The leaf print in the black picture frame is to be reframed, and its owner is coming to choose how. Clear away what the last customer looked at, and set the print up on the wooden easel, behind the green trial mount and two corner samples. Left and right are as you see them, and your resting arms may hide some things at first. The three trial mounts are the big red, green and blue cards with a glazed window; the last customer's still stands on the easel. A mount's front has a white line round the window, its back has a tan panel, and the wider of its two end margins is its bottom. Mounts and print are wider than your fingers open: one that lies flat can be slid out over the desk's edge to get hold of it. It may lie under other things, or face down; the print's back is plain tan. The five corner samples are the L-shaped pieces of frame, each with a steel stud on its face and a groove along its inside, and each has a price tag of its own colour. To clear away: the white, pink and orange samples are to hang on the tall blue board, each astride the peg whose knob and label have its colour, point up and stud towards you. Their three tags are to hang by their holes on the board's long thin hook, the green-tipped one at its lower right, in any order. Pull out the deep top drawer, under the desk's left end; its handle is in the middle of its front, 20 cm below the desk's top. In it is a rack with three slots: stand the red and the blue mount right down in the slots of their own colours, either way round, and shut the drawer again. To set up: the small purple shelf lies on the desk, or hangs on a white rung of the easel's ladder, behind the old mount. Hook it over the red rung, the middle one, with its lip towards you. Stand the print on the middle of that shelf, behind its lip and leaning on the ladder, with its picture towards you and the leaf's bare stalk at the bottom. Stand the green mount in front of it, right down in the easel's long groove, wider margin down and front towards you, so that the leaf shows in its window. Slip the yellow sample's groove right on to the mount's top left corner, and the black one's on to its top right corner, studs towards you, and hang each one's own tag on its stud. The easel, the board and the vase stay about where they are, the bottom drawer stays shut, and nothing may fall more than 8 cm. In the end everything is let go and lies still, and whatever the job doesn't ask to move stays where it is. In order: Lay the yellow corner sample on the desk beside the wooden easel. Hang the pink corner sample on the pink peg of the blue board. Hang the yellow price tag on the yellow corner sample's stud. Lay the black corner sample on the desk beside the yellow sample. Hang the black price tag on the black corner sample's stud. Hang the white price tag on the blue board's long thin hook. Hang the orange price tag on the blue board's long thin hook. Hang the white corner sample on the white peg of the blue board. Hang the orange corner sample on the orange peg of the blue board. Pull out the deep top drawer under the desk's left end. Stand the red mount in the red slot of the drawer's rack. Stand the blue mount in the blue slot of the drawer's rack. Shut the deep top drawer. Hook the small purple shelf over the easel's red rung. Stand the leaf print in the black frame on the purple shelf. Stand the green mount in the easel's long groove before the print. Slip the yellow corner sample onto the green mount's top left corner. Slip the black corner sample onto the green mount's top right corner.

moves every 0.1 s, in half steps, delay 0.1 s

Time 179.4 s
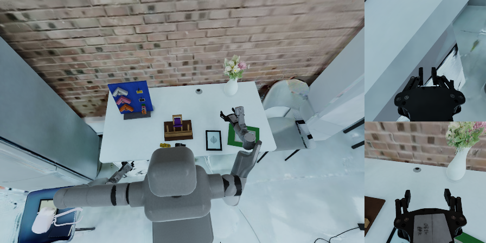C562 R567754406472528592596499529070e565779282 L405835352540542581568546443017e366732276

L499500512
L500500500
L500500500500500500500
hold
hold
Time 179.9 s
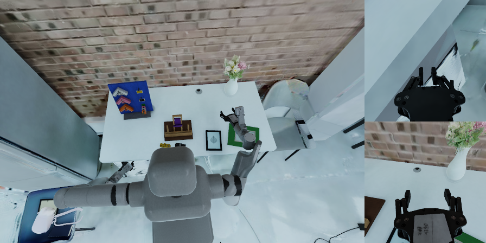C562 R567754406472528592596499529070e565779283 L405836352540543581568545442017e366732276

R458494510504488489500 L500496480
R415486521508476479500 L502494460502498499500
R386482525509468472500 L503500462
R379480523510466469500 L506508473
R369480521510462465500 L504504489
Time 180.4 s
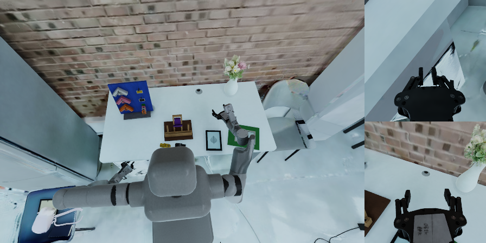C562 R547751410460529587586480547070e571776289 L404835349539542582569546444018e366731275

R364482519511458462500 L504504489
R364484510511456460500 L504504489
R371488505512456458500 L504504489
R380490497514456457500 L504504489
R388494491512458458500 L504504489
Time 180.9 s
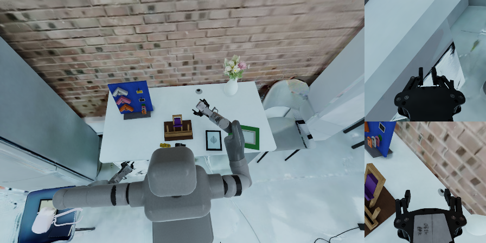C562 R514749412441539571550449570070e581768307 L405835348539542582569546444018e366731275

R400498483511460456500 L501502493
R410502479513460455500 L500500496
R421506476513460455500
R429512473513460455500
R439516472515462454500
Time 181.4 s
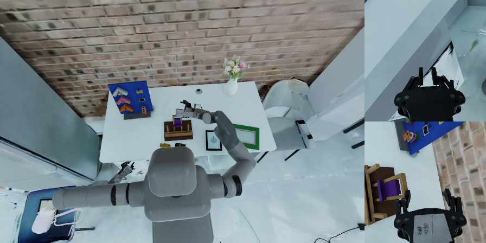C562 R492751406438558553499432573070e584754326 L405835348539542582569546443018e366731275

R447520469515462454500e500430564
R456522469513464455500e500424559
R469526474514466452500
R477528478516466453500
R478530475516464453500
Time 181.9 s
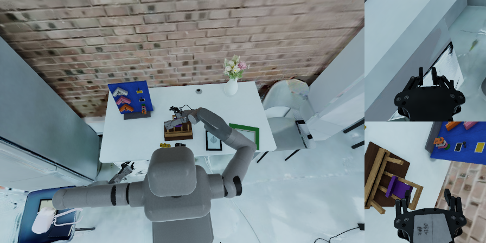C562 R482758398451576543448435556070e581739340 L405835347540542582569546443018e366731275

R488534477516466453500e485428540
R491536480516466453500e485422540
R508536488520466452500
R510536489521466453500
R516534486517468455500
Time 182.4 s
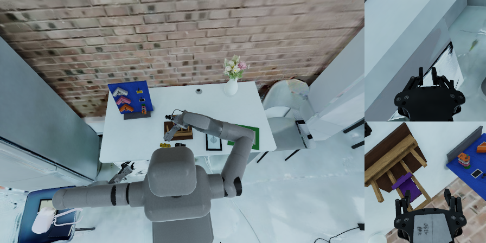C562 R481768393472586544412459525070e576725348 L405835347540542582569546443018e366731275

R519532485517468455500e483426521
R526526489519472459500
R526524490518474461500
R526524490515476465500e483440510
R527522492513478466500
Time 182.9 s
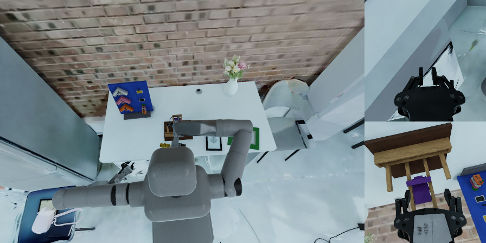C562 R486775390490586550401488500070e573713352 L405835347540542582569546443018e366731275

R518510496508486479500
R504502498502496495500
hold
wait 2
R500512511
R500520520499498498500
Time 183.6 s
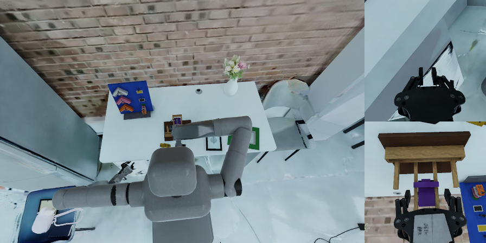C562 R489777390495584554400499492070e570707353 L405835347540542582569546443018e366731275

R502526519e488476503
R501518513e486464504
R504510514
R502510510
R501512508e487472501
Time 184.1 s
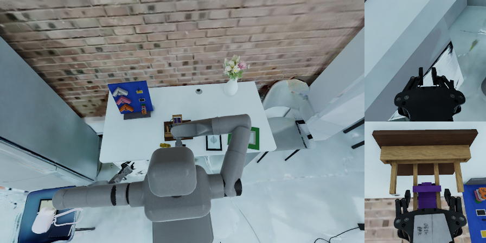C562 R489782394496584553400500492070e568703353 L405835347540542582569546443018e366731275

R501514506e483464501
R503508512
R502512510
R501508506
R500506500500500500460e489478500
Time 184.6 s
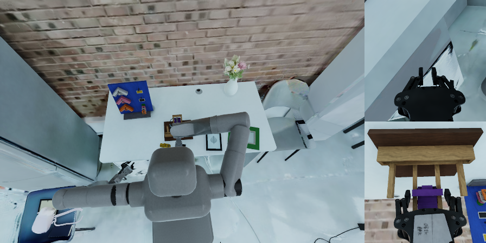C562 R489784396496584553400500492070e566699354 L405835347540542582569546443018e366731275

R499502498500498500460e489476500
R503498501501498497460
R501500502499500498460
R500500500500500500460
hold
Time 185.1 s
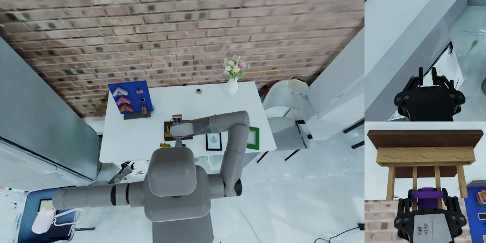C562 R489785395496585553400500491059e565696353 L405835347540542582569546443018e366731275

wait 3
R501494502
R501488502
R500484504
R500484504e489466496
R501488488e489462494
R504486479
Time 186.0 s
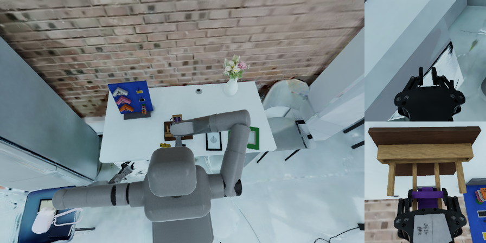C562 R489782395495584553400500492059e564693353 L405835347540542582569546443018e366731275

R501492469
R503494468
R501506478e488478497
R500516489e480480500
R503518497
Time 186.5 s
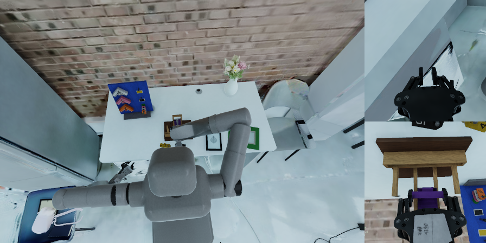C562 R489782389495584553400500491059e563689352 L405835347540542582569546443018e366731275

R503512497
R500512496
R500514496e486492502
R499518494500502500490e483492501
R503514497
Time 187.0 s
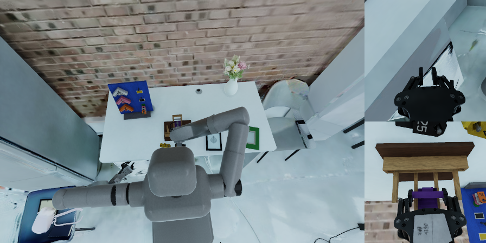C562 R489785389495584554400499492059e561688352 L405835347540542582569546443018e366731275

R500512496
R500508496
R499504498
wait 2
R499504503
R498506510502498499490
